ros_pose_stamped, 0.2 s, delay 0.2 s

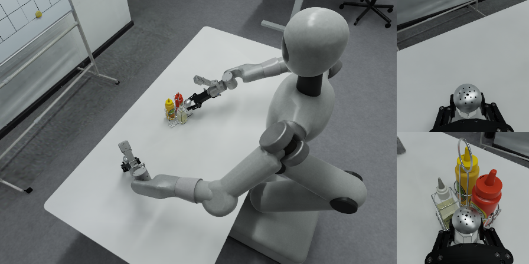R 537 -67 83, 63 60 -49, 69 -73 0, 36. L 622 366 56, 73 -36 -58, -44 -90 0, 38. Camera 3 788 1232, 28 -51 -81, -87 -49 0
right_pose: {position: {x: 0.5373, y: -0.0672, z: 0.0828}, orientation: {x: -0.801, y: -0.320, z: -0.470, w: 0.187}}
right_gripper: {position: 0.0361}
left_pose: {position: {x: 0.6220, y: 0.3659, z: 0.0560}, orientation: {x: 0.868, y: -0.199, z: 0.444, w: 0.104}}
left_gripper: {position: 0.0379}

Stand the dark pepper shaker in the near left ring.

right_pose: {position: {x: 0.5343, y: -0.0663, z: 0.0580}, orientation: {x: -0.803, y: -0.323, z: -0.465, w: 0.188}}
right_gripper: {position: 0.0217}
left_pose: {position: {x: 0.6213, y: 0.3653, z: 0.0541}, orientation: {x: 0.869, y: -0.200, z: 0.442, w: 0.101}}
left_gripper: {position: 0.0223}
